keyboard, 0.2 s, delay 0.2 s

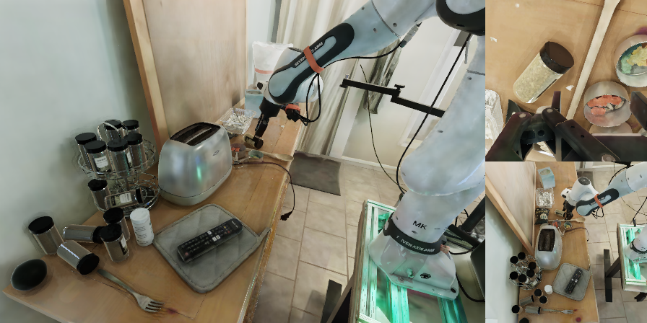R 77 423 849, -28 95 15, -17 11 -98, 72. Camera 795, 3 54 84, 100 -5 0

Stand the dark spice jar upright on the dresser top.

> d2 f1 w9 i1 e6 j3 x1
